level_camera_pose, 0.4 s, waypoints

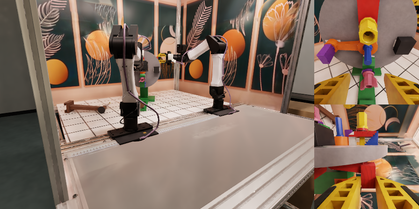R 9 4 1297, -97 0 -24, 0 -100 -1, 19. L -107 66 1127, 2 26 97, 100 -2 -1, 48. Camera 328, 0 26 96, 100 0 0
R502501574403500476500400499019 L473517532502526597600498499048

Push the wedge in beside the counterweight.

R503504574403501476499400500007
